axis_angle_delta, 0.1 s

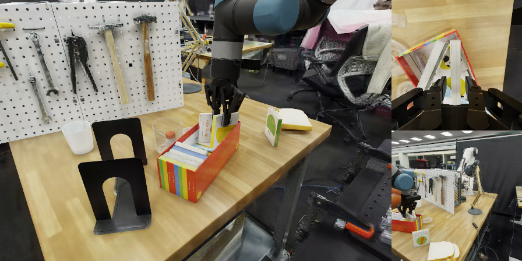R 495 112 128, -7 15 -99, -99 8 8, 29. Camera 117 525 408, 66 -56 -50, -66 -75 -2

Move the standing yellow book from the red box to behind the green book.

position: -0.2 0.1 -0.5; rotation: 0.31 0.90 0.30 0.2; gripper: 3.0
